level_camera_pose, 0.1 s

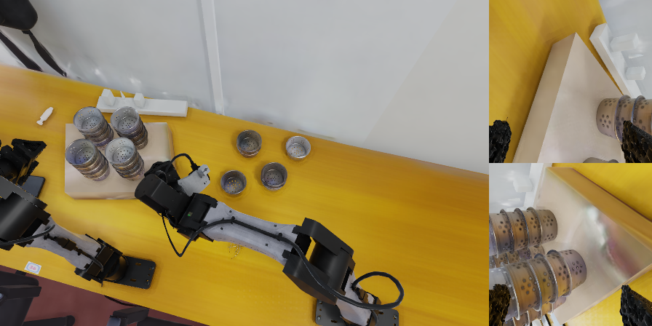R -202 797 333, -39 59 70, 33 80 -50, 76. L -556 826 411, 29 61 74, 59 -72 37, 76. Camera 946, 0 91 42, 100 0 0
R449699333461559570533580450076 L361706353529561574559428537076

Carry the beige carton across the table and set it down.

R453701329468566568546574451076 L367701350533565569545425548076
